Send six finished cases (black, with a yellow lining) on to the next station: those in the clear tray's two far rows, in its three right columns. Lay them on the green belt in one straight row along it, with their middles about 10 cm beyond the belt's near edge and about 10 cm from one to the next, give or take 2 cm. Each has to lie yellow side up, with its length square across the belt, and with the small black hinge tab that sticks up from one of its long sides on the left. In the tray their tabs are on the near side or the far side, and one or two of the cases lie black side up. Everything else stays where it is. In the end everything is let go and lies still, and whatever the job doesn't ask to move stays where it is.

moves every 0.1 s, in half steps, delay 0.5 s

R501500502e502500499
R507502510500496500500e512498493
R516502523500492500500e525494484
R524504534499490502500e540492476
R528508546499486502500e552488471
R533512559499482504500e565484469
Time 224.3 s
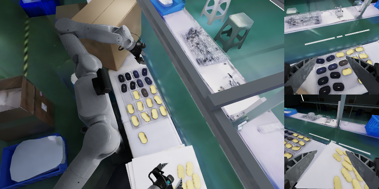C559 R547706266560559554568499426082e433677230 L512706438557582504509499400083e398649442

R535516573497480503500e578482466
R534520583496478505500e590480470
R531524594496476505500e601478473
R527530601496474507500e612476480
R520534610494472507500e620474487
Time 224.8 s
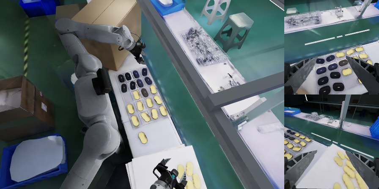C559 R552707273555559559573500432082e440675226 L512706438557582504509499400083e398649442

R514540617491470508500e628472497
R502546623491470510500e633472509
R493552625489470509500e633472524
R483556624487470509500e631472536
R471562621485470508500e629474550
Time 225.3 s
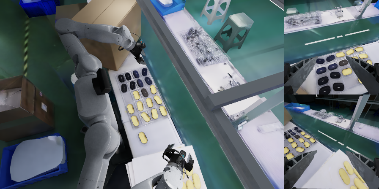C559 R561712295541563566584501446082e464670220 L512706438557582504509499400083e398649442

R460568618483468508500e624478561
R454566610482470505500e616476573
R454560603483472501500e608478581
R444564594483472501500e595482588
R439566582481472501500e586486593
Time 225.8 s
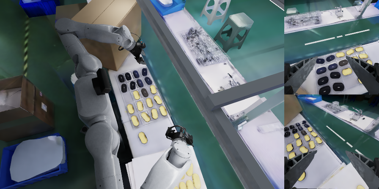C559 R560725327519572567595504469082e497663227 L512706438557582504509499400083e398649442

R436564571481474501500e575488594
R439562561482476499500e562492595
R441558552484478499500e551494592
R444552544486480498500e542496585
R450546536487482496500e532496576
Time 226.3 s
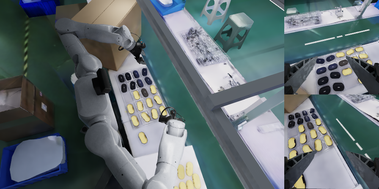C559 R548741351503581558600503491082e522659245 L512706438557582504509499400083e398649442

R455538527488484497500e524498567
R465532519490486497500e517498555
R475524514494490498500e511500541
R485514508496494499500e505500524
R493508502e503500511
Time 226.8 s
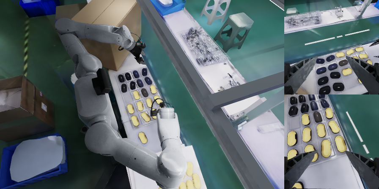C559 R535754363495588547600501508082e534657265 L512706438557582504509499400083e398649442

R498504499
hold
hold
hold
hold
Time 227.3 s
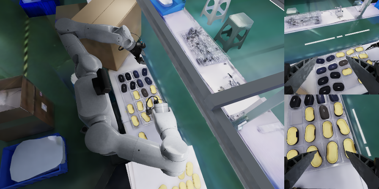C559 R530759366493590542599500515082e537657274 L512706438557582504509499400083e398649442

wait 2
R502512499500500500493
R504524499500500500493
R502520501500500500486
R500520500500498500486
R502524501500498500486
R500520500499500502487
R499520502500500500491
R499524502
